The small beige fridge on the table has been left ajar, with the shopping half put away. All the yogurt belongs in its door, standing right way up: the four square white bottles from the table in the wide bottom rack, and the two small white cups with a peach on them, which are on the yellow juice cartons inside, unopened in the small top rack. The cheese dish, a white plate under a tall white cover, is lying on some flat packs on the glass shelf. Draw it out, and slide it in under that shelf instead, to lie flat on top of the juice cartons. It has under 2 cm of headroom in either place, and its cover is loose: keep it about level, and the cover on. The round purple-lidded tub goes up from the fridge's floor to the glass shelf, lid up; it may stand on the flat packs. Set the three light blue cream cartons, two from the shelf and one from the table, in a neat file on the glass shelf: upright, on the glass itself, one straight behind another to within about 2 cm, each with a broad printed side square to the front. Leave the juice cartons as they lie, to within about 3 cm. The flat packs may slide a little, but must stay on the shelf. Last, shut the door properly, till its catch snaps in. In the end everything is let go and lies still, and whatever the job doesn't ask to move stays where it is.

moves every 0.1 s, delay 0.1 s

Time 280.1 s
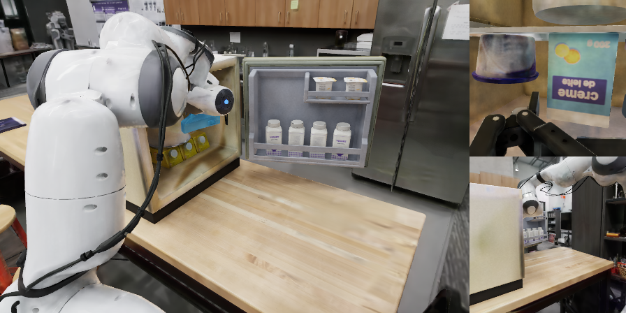C526 R443569518443514581418500442084e456524357

R528498454
R522496456
R524495455501496500500
R527495456501494499500
R530496458500493500500
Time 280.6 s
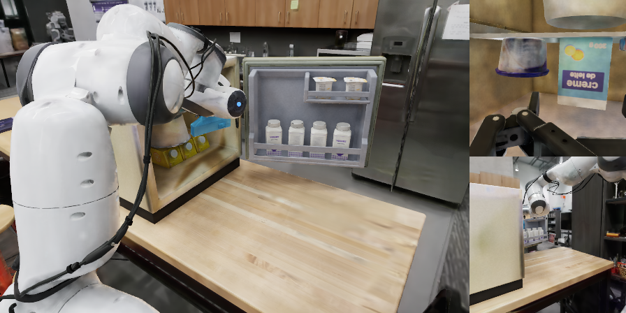C526 R453569509444515581418500443084e457521351

R535495460500493500500
R537494462499492500500
R538494463499491500500
R526494470499493501500
R527488475498496501500
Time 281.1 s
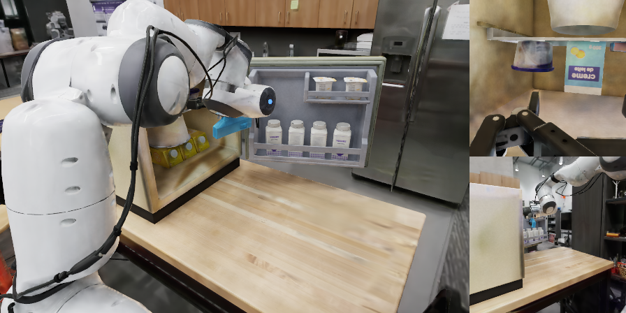C526 R468568499438518577422500437084e460520347

R528483478497499500500
R533477478496501499500
R525478482
R529471484495506499500
R534466486492511498500
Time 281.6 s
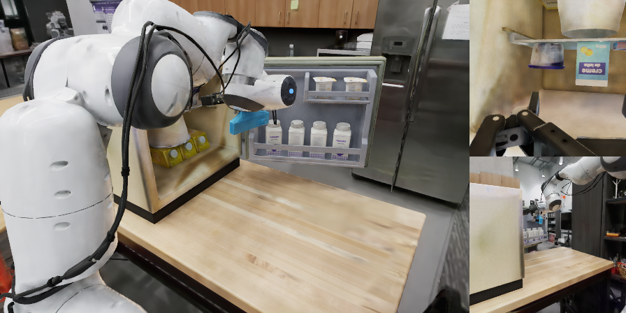C526 R480565494440523577421499439084e461519344

R538461490490517497500
R539457493490520496500
R539457497491522496500
R539461501492523497500
R538468506494522498500
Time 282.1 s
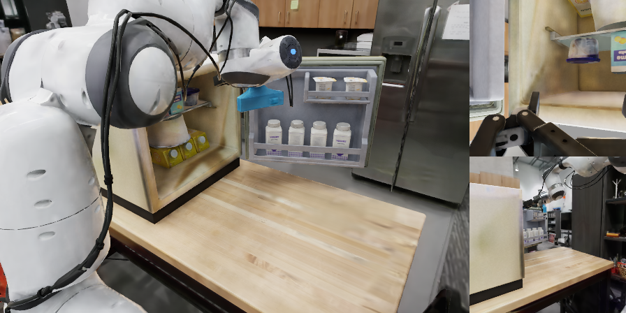C526 R494554492458535584410497456084e458517339

R538473510496521499500
R532481510498517499500
R534484513500516500500
R537487517501516500500
R536489519501515500500
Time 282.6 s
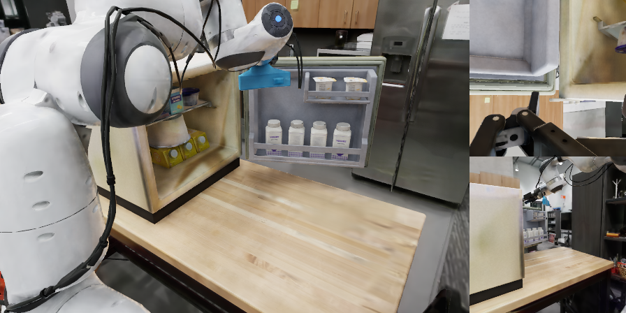C526 R509542495485540590401499485084e457516338

R539490522502515500500
R541490524503516500500
R540491524503515500500
R541492526504515500500
R543492527504515500500
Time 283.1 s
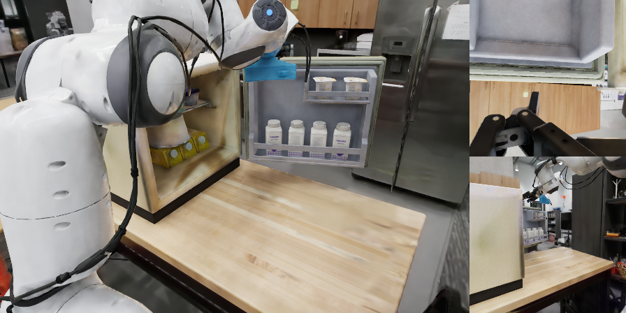C526 R523537501506538592400500506084e460519345

R544492528504515500500
R544495532503513500500
R543497536503511500500
R540499536502509500500
R537502539502506499500
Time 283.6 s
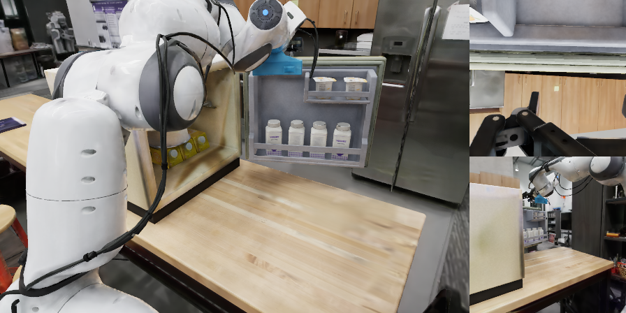C526 R537534509522534591403500524084e464526356

R533503538502504499500
R528504536
R524504532
R519504528
R516503523
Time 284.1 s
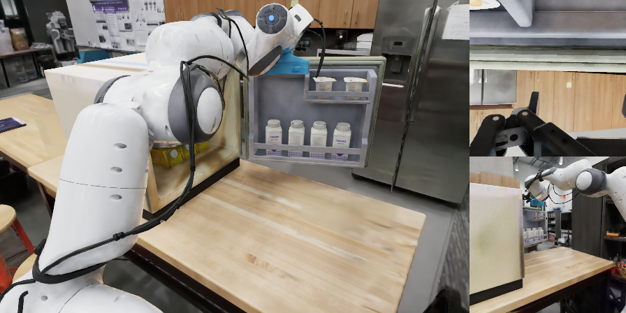C526 R547535520528532591404500529084e469536368

R513503519
R511503516
R510504514
R510505513
R510505512
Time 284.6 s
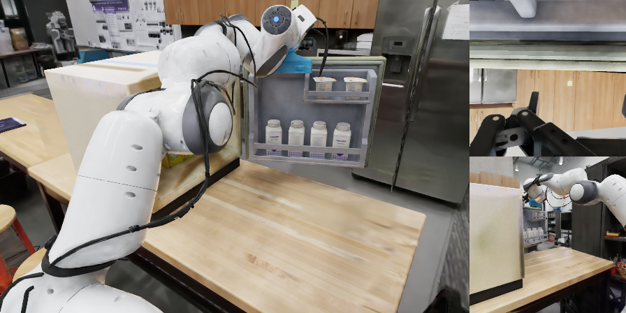C526 R550534525528531591404500529084e473544375

R510506511
R509505508
R508505505
R507505502
R507505500497499501500
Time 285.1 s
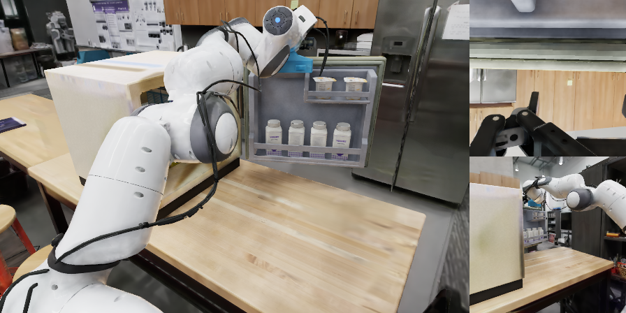C526 R551535529528530591404500529084e475550378

R507505499497499501500
R506504498
R504503499
R502503500
hold
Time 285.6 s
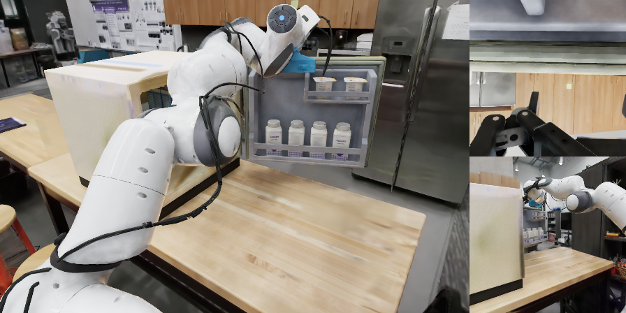C526 R553536528527532591404500528084e476552379

hold
hold
hold
hold
R499499499500500500460
R499499499500500500460
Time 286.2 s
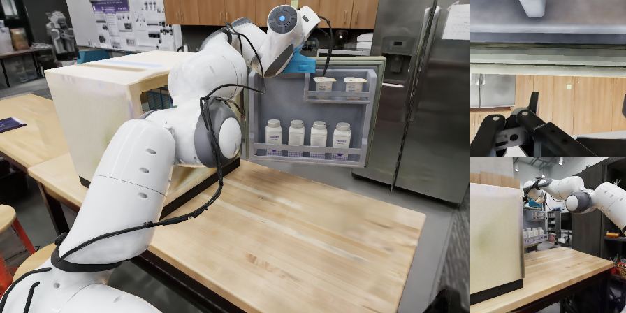C526 R553536529527533591404500528083e476553379

R499499499500500500460
R499499499500500500460
R499499499500500500460
R499499499500500500460
R499499499500500500460
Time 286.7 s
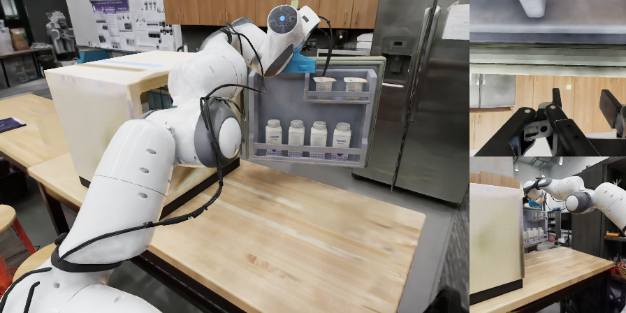C526 R553536529527533591404500528040e476553379

R499499499500500500464
R499500499500500500474
R499500499500500500483
R499500500500500500492
hold
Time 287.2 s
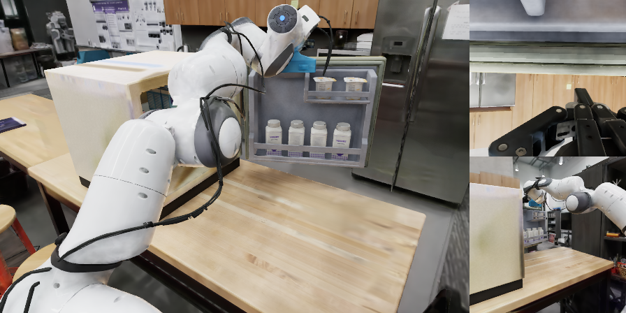C526 R553536529527532591404500528000e476553379

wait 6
R501508500
R501515501
R501521502
R501523503
R499521502
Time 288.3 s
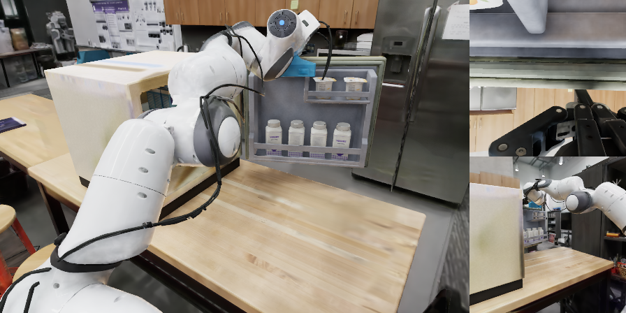C526 R554539529528533590404500529000e476552379

R498526500
R496526494
R495526489497498501500
R493526485496498502500
R492526482496498502500
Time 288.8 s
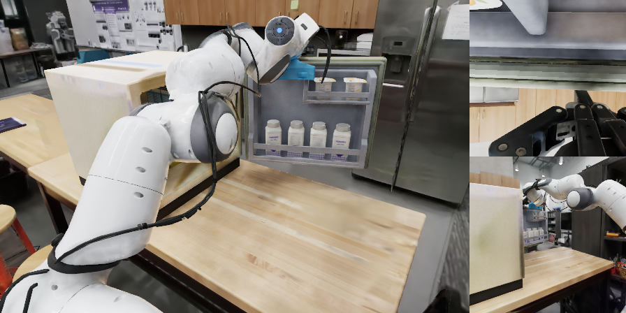C526 R553539527529529591405500530000e474549377

R491526481496498502500
R491526480496497501500
R490526479496497501500
R490526479496497501500
R491518483496498502500
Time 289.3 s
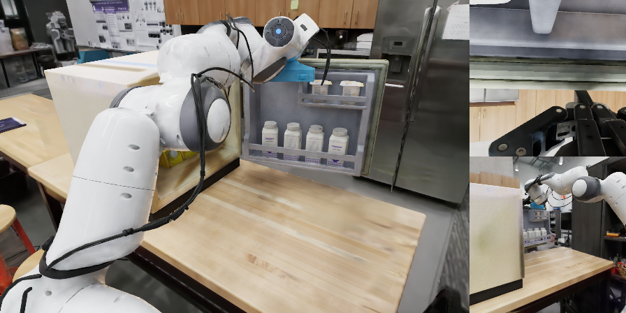C526 R552539521529529591405500530000e471540372

R493511486495498502500
R496500492496499501500
R499490497496500501500
R508489503494504502500
R514490508494507503500
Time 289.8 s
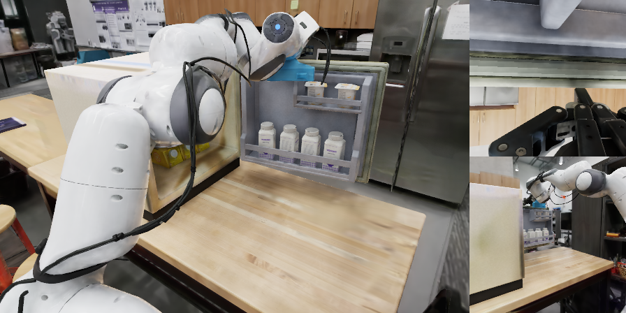C526 R551538517529532590405500530000e470536368

R517492513495508502500
R517495517496508501500
R514499520497506500500
R512500521498505500500
R510499520498505500500
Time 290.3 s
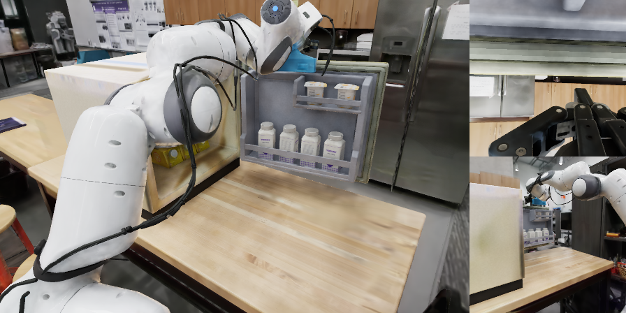C526 R556536516535539585408498539000e469539371

R510498519498504499500
R509497518498504499500
R509498518498504499500
R507499517498504499500
R504499515499502498500
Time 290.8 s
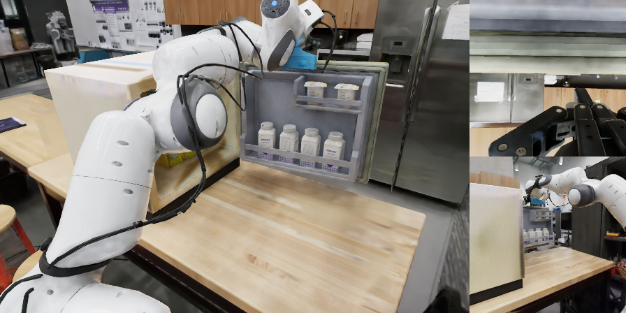C526 R559536518539542582410498544000e471544375

R502500514
R501500512
R501500510
R501500508
R501497507
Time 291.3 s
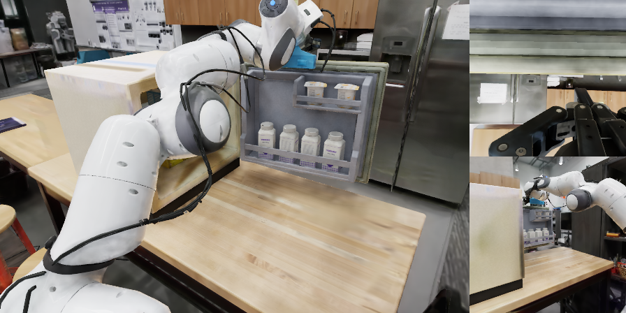C526 R560537520541543580411499546000e473548378

R499491507
R495484505502499498500
R493480504502499498500
R493481502
R496488500
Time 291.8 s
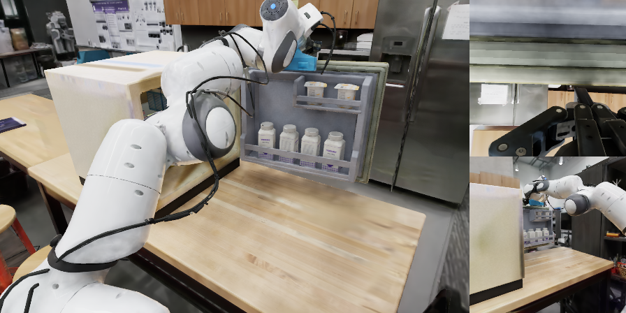C526 R561538522542543580411500546000e475552379

R499495499
R501502499
R502504499
R501503499
hold
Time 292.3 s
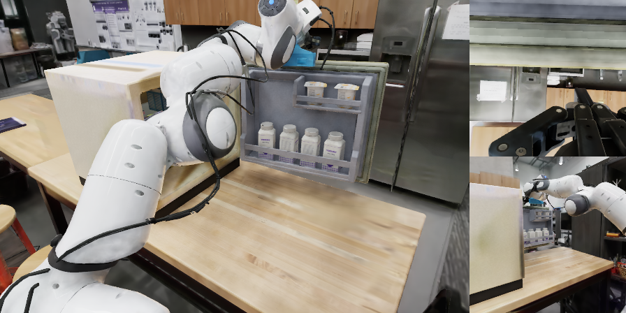C526 R560536522542542580411500546000e475552380

hold
hold
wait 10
R499505497500501501500
R498510496499503501500
R498515494498504502500
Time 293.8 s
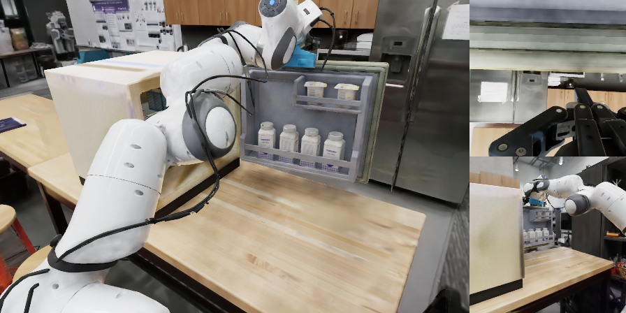C526 R561537522542543580411500547000e475552379

R497518493497505502500
R497517490495504502500
R496515487494503503500
R495510482493500504500
R494508478491498505500
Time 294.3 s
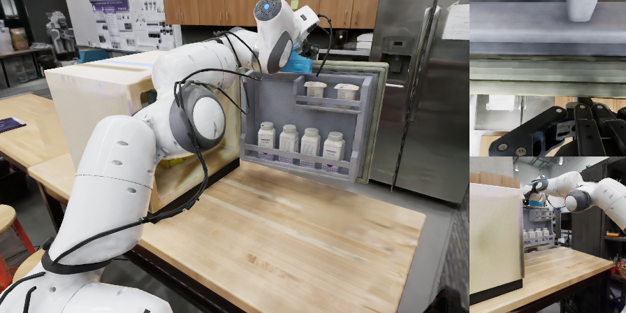C526 R560542520545547576414500551000e471547378

R492508472487496507500
R490509467485494507500
R487510459482493508500
R485511453480493509500
R486511460483494507500
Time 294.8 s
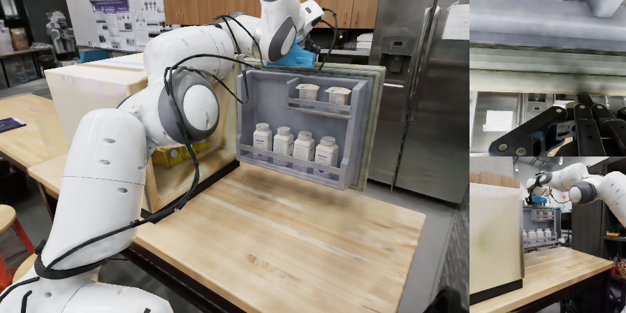C526 R558542510538560571413498549000e469540373

R485512458484496507500
R484512457484497506500
R483511459485498506500
R480509456484496507500
R479508453483495508500
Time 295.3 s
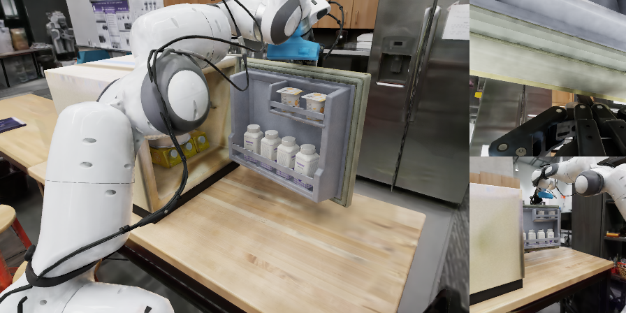C526 R555545494531575559412499548000e467533365

R481506459485495507500
R479505460485492506500
R476504460485489505500
R478503467488489504500e500489484
R475502466489488503500
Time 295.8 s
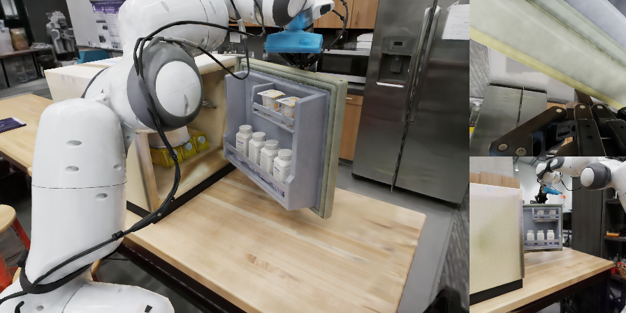C526 R549547479520587545410499544000e465528359

R471502465489486503500
R469502465490485503500
R465501465492483502500
R462501465494482502500
R461500468495482501500
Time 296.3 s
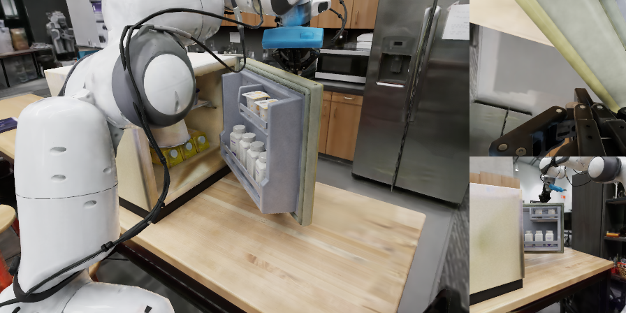C526 R541548466512592536405500532000e463523351

R456501468496481501500
R453501468497480500500
R454501471498480500500
R451500472498480500500
R450500473499480500500
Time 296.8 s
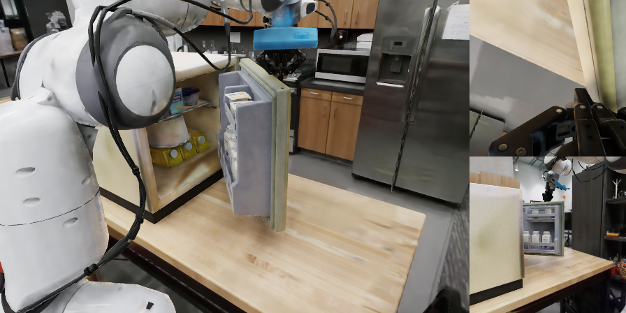C526 R528549455504594533401499514000e459517338

R453499476500482499500
R452499479501482499500
R451499481503482499500
R453499484503483499500
R453500488505483499500
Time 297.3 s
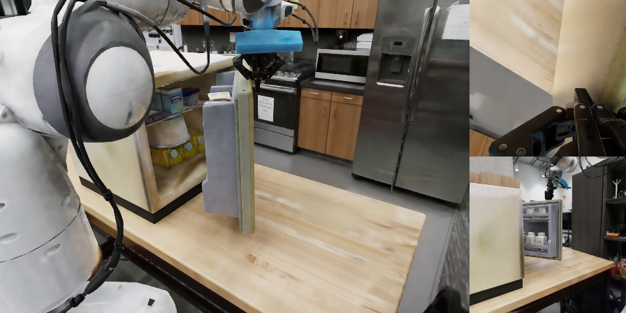C526 R512550447496594533400498495000e456513323

R452499492508483498500
R455498495509484498500
R453498497510484499500
R451499498510484500500
R459499500509486500500
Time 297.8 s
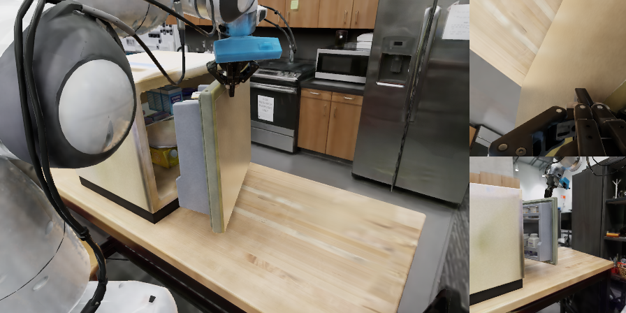C526 R495551443490592537403498478000e454513311

R457500503509486501500
R455498507510486502500
R454495511511486503500
R454494513510486503500
R458494515510488503500
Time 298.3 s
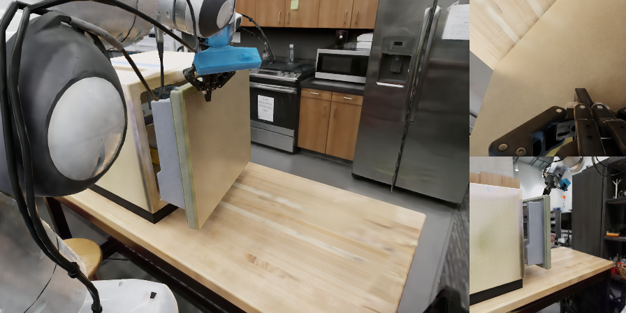C526 R480553442482589542407498463000e454514302

R462493517510489503500
R466492519509491502500
R469491520508492502500
R471490521508493502500
R473489522507494502500
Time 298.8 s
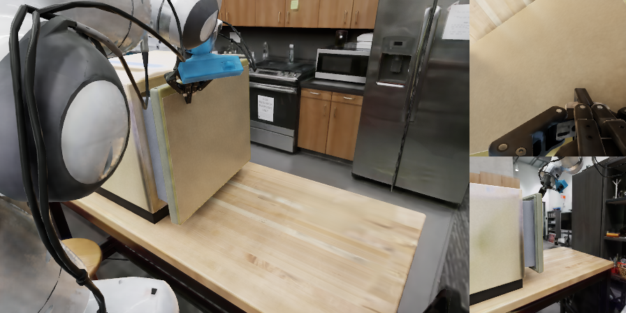C526 R467554446475586545411498454000e455514300

R475489523507495502500
R476488524506496501500
R478489526505496501500
R479489527505497501500
R485489525504498501500
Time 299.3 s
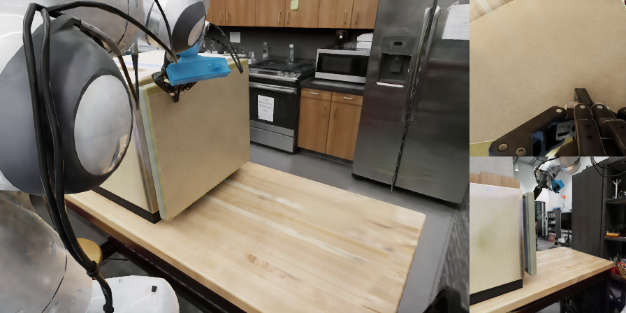C526 R458554449472584547413499450000e455514301

R484488526504498501500
R483488527504498501500
R481487529504498501500
R482487528504498501500
R482487528503499501500
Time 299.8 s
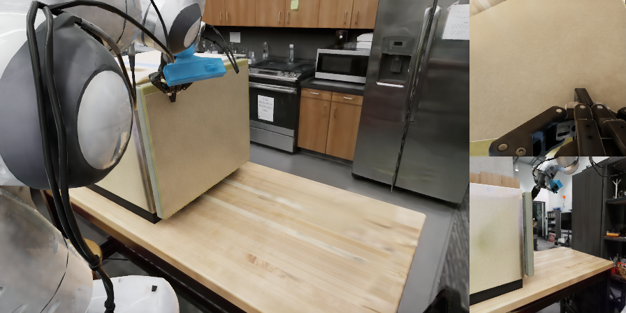C526 R456554451472583547414499450000e455514302

R486487527
R489485526
R486485528503500501500
R486485528503500501500
R486485528503500501500
R486485528503500501500
R486485528503500501500
R486485528503500501500
R486485528503500501500
R486485528503500501500
R486485528503500501500
R486485528503500501500
R494484521503500501540
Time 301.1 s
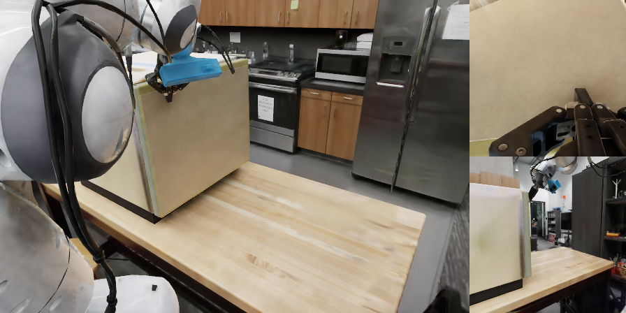C526 R454555452471583547414500449000e455514303

R502482513503500501540
R512480503503500501540
R520478493502499501540
R520478491502499501540
R525476487502498501540
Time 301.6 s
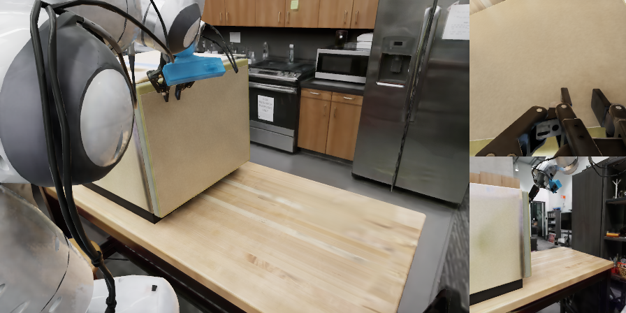C526 R457554451471583548413499450033e455514302

R524475486502498500540
R523475487502498500540
R521476489502497499533
R516479494502497499524
R518477493501497498515
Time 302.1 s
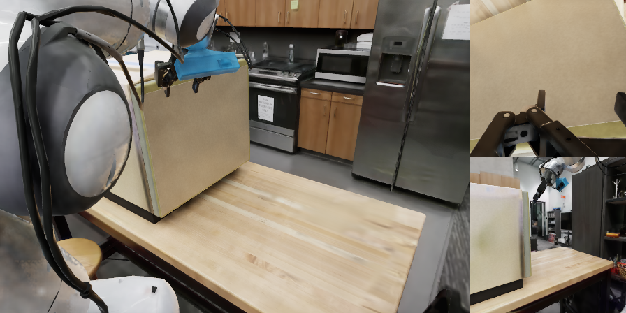C526 R464549445470582549413498450076e456515297

R522474492501498498507
R520476495501498498500
R516479498501498497500
R510483502501498497500
R507486504501498497500
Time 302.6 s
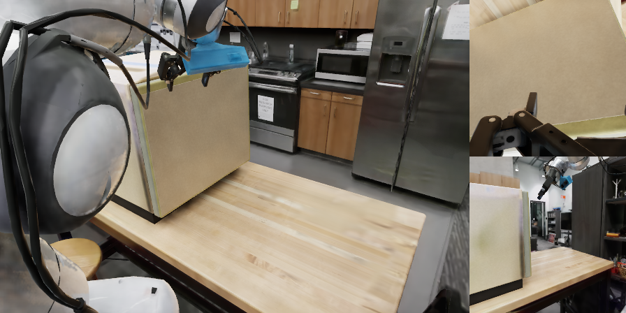C526 R469546441469581549413497450088e457516295

R506487505501498497500
R506487505501498497500
R506488505501498497500
R506491506
R504496506
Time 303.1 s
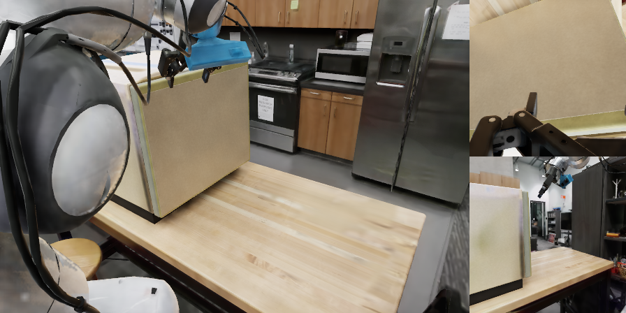C526 R469543441469581550414499449088e456516295

R502499505
R500501503
hold
hold
R499499498
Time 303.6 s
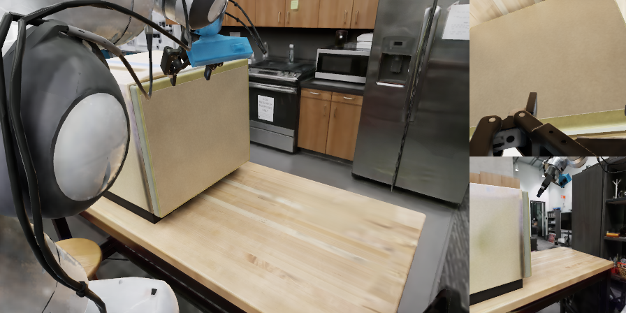C526 R470543443471582549414500448088e456515298

R499499498
R499499498
R498499498
R498499498
R498499498
R499499498
R499500498
R499501498
R499501499
R499502499
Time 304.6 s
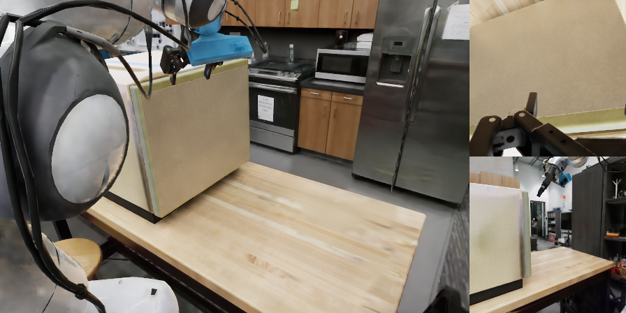C526 R470542442471582549414501448088e456515297

R499502500
R499502500
R499502500
hold
hold
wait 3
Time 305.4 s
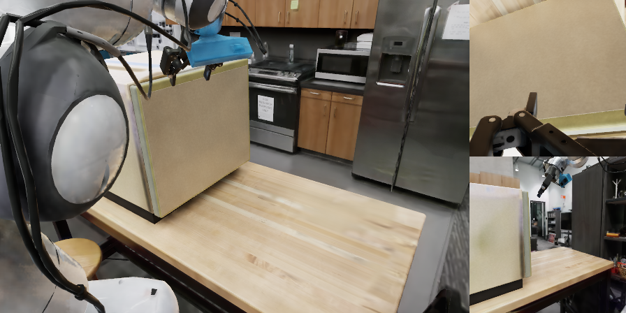C526 R470543442471582549414500448088e456515297

hold
hold
hold
hold
hold
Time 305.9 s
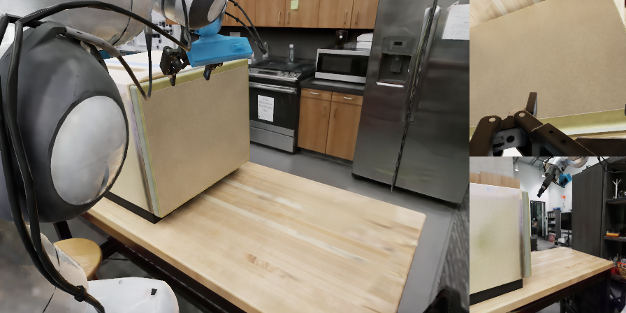C526 R470543442471582549414500448088e456515297

done
